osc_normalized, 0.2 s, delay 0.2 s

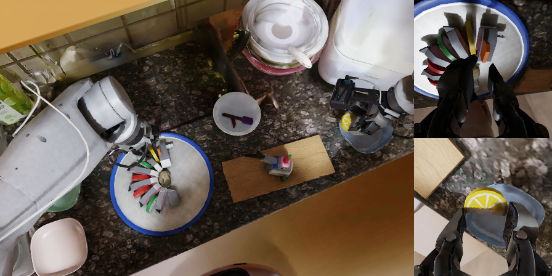R 382 -459 81, 14 18 -97, 70 -71 -3, 49. L 499 39 90, -3 -20 -98, 13 -97 19, 12. Camera 238 -5 812, 31 -12 -94, -35 -94 0

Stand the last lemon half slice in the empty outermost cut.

[0.025, 0.163, 0.079, 0.060, -0.036, 0.051, 0.89, -0.033, -0.059, 0.083, -0.090, 0.013, -0.080, 0.80]
